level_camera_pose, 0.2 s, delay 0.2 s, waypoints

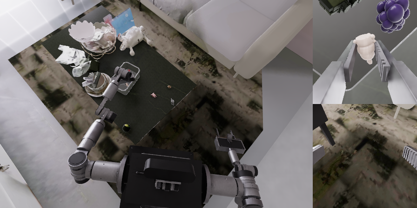R 487 1108 207, 12 61 78, 99 -2 -13, 92. L -223 1189 605, 3 98 19, 96 -8 26, 21. Camera 1223, 1 94 34, 100 -2 0
R622777302512561578599498487092 L444797401503598519596492526021

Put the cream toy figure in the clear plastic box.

L444799401504598519596492525033
